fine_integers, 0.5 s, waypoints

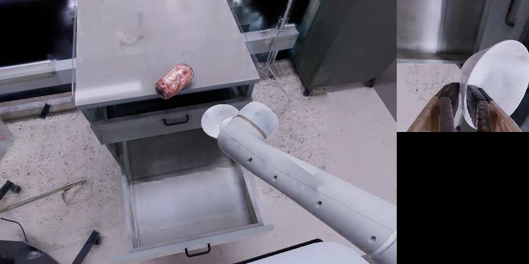R 500 -196 -30, 44 -7 -90, 89 16 42, 7. Camera 157 -10 672, 47 -13 -87, -26 -97 0
50005,-19591,-2987,17877,20672,3345,680

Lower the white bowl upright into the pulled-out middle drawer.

50394,-22615,-26812,16885,22080,3685,0
